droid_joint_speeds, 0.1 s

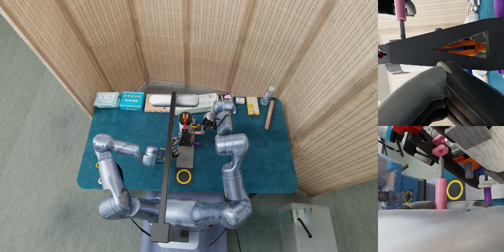R joints 123 -64 132 59 18 53 -173, 413 -95 283, -59 51 -62, 73 1 -68, 14, tips -9 104 113, -23 115 143, -29 85 92, -45 83 82, -60 78 70. L joints -72 -75 -45 -119 -61 65 -62, 393 44 226, 94 -35 -4, -1 9 -100, 30, tips -2 93 115, 16 118 144, 19 65 66, 34 65 59, 50 71 53. Camera -83 -48 1322, 46 2 -89, 5 -100 0

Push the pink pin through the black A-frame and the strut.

[0.00, 0.00, 0.00, 0.00, 0.00, 0.00, 0.00, 1.00, 0.000, 0.000, 0.000, 0.000, 0.000, 0.000, 0.000, 0.000, 0.000, 0.000, 0.000, 0.000, 0.000, 0.000, 0.000, 0.03, -0.13, -0.24, 0.16, -0.18, -0.02, -0.43, 0.70, 0.000, 0.000, 0.000, 0.000, 0.000, 0.000, 0.000, 0.000, 0.000, 0.000, 0.000, 0.000, 0.000, 0.000, 0.000]
